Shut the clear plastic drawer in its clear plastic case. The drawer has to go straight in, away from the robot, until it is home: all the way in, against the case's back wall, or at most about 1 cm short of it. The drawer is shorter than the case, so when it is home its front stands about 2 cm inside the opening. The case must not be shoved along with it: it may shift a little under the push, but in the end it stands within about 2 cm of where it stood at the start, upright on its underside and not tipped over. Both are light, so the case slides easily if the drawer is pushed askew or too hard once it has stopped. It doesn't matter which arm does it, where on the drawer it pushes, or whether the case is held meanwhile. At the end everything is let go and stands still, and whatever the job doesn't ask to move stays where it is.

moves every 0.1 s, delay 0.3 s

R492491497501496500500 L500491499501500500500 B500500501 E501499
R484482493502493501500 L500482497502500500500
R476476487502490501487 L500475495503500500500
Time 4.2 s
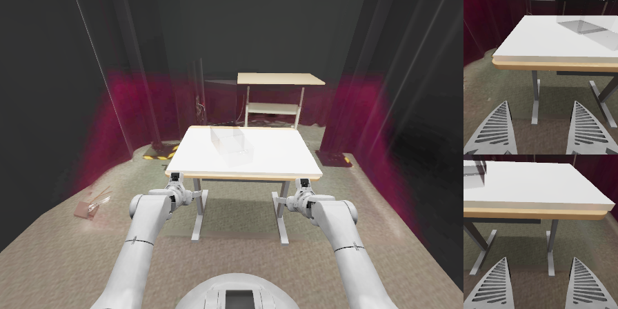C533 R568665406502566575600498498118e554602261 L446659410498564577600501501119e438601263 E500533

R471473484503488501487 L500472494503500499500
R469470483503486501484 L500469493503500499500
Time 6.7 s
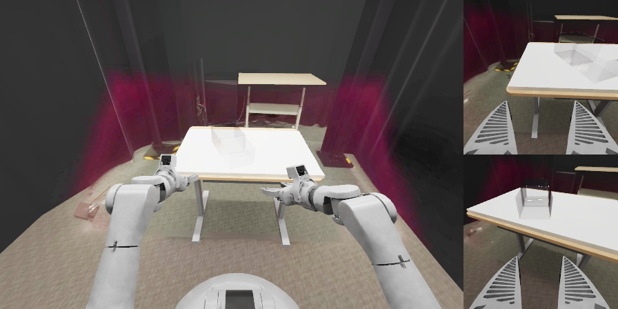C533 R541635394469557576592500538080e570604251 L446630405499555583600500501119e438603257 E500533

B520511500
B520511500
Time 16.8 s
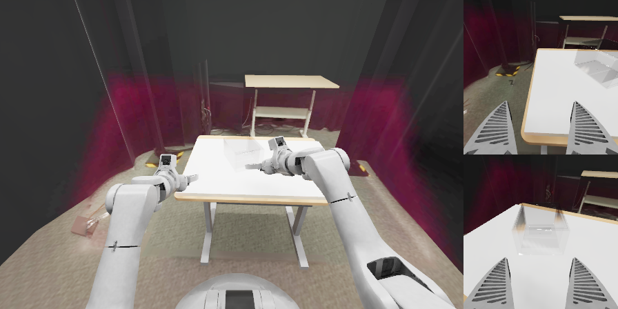C533 R529625422469557576593500538118e560596280 L446630405499555583600500501119e438603257 E500533

hold
hold
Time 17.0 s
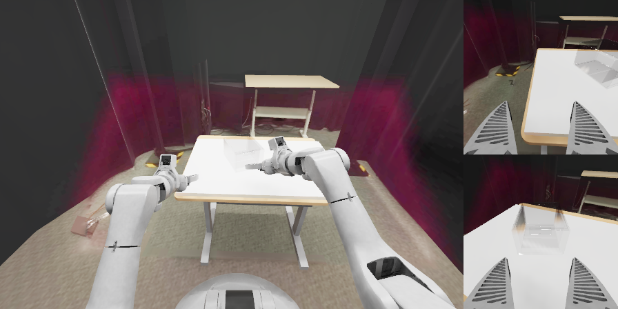C533 R529625422469557576593500538118e560596280 L446630405499555583600500501119e438603257 E500533

hold
hold
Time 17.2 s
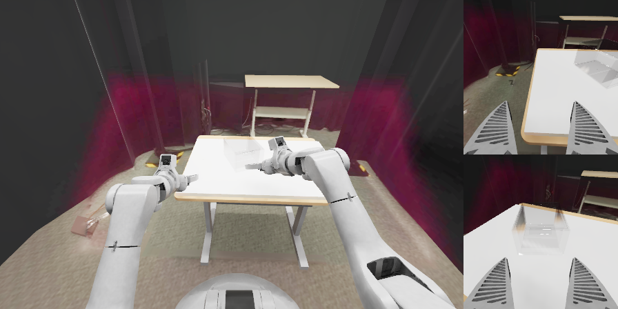C533 R529625422469557576593500538118e560596280 L446630405499555583600500501119e438603257 E500533

done
